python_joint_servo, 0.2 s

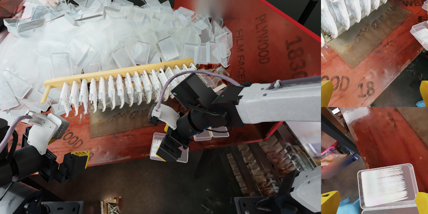R joints 49 86 45 -19 -19 -15, 184 -16 69, 7 58 -81, 94 -31 -14, 80. L joints -22 5 22 -53 11 8, 142 221 131, 67 -47 -58, -58 -82 0, 93. Camera -90 6 554, 64 -2 -77, -3 -100 1
right.servo_j([0.858, 1.493, 0.786, -0.331, -0.328, -0.265])
right.gripper.move(0.080)
left.servo_j([-0.379, 0.085, 0.380, -0.928, 0.198, 0.140])
left.gripper.move(0.093)

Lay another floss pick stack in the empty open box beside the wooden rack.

right.servo_j([0.782, 1.392, 0.686, -0.231, -0.493, -0.076])
right.gripper.move(0.079)
left.gripper.move(0.094)
